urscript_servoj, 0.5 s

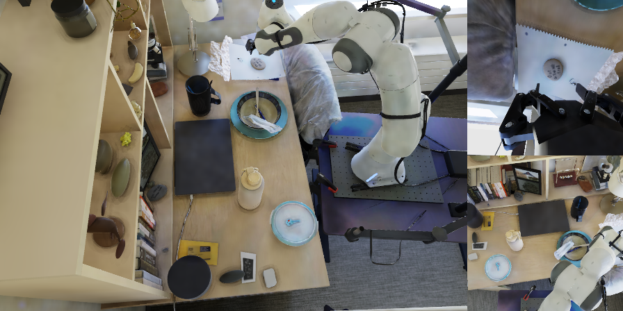R joints -28 34 -20 -102 7 148 19, 483 -530 113, 9 -24 -97, 94 34 0, 88. Camera 550 603 1231, 2 -45 -89, -100 -6 1
servoj([-0.4851, 0.5894, -0.3562, -1.7877, 0.1250, 2.5853, 0.3329])
rq_move(0)

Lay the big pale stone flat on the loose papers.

halt
